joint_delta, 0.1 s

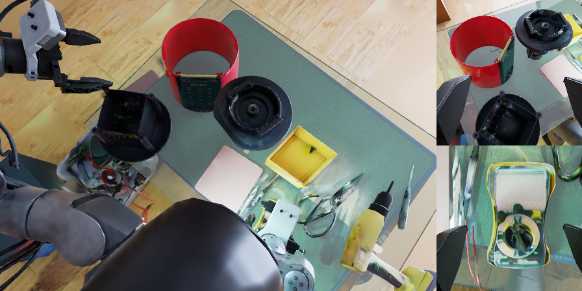R joints -22 -18 28 -23 94 67 -79, 186 -58 62, 36 9 -93, 25 -97 0, 82. L joints 53 66 95 -4 -50 46 -80, 153 353 332, 74 -37 -57, -43 -90 2, 82. Camera 100 25 765, 20 19 -96, 70 -71 0

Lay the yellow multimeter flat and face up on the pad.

R507502526546367470620500
